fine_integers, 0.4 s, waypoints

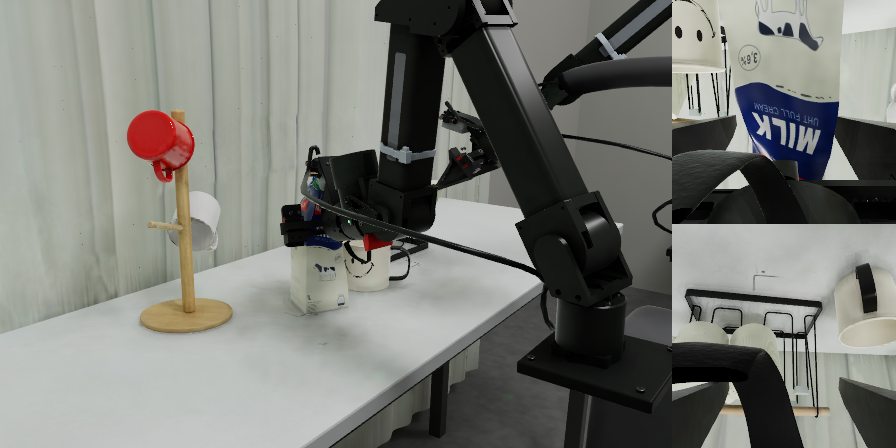R 385 -127 179, 72 11 -69, -16 99 0, 83. L 466 136 132, 87 -40 -27, 42 91 1, 82. Camera -189 845 374, 64 -73 -24, -75 -66 1
38545,-12728,17880,-1846,23262,748,8328,46567,13639,13236,4060,18052,-2964,8225

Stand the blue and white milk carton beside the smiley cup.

38538,-12723,17868,-1858,23261,732,8380,39425,17652,18328,4064,18165,-2988,8380
